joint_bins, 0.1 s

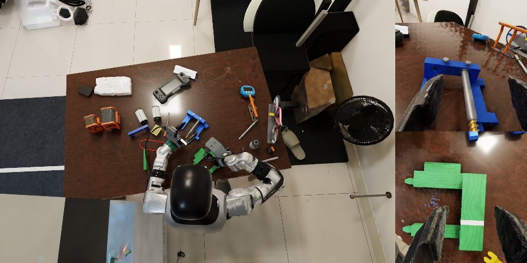R joints -38 -58 33 -39 94 65 -35, 220 -81 72, 39 39 -83, 70 -72 -1, 53. L joints -17 16 -4 7 -21 5 -36, 340 42 80, 72 -70 -3, -68 -71 17, 78. Camera 1 -12 1078, 31 2 -95, 1 -100 -1

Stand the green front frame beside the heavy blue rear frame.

128 128 128 128 128 128 128 168 128 128 128 128 128 128 128 255
